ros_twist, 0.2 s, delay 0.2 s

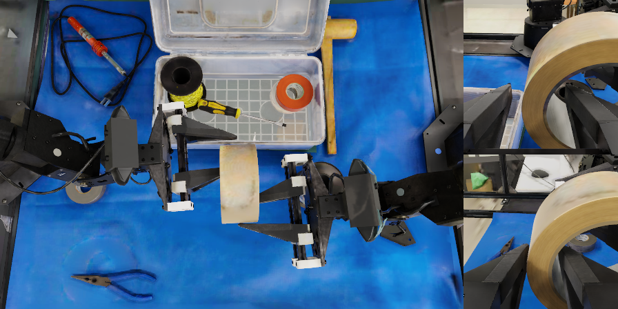R -123 -10 198, -8 100 -1, 100 8 -1, 21. L -35 11 199, 10 -99 -2, -100 -10 -1, 35. Camera -140 10 678, 21 0 -98, 1 -100 0

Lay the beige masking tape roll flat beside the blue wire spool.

right_twist: {linear: {x: -0.003, y: 0.000, z: -0.012}, angular: {x: -0.03, y: -0.01, z: -0.01}}
right_gripper: {position: 0.000}
left_twist: {linear: {x: -0.001, y: 0.071, z: 0.002}, angular: {x: 0.00, y: 0.00, z: -0.04}}
left_gripper: {position: 0.041}
